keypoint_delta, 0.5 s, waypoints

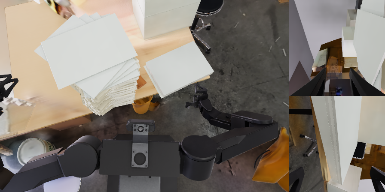R 325 1152 393, -22 42 88, -11 -91 40, 95. L -487 658 271, 85 0 53, 0 100 0, 34. Camera 1223, 0 95 30, 100 0 0

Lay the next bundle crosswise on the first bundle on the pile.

R490534513501502499501493502 L500500500500505500500496500
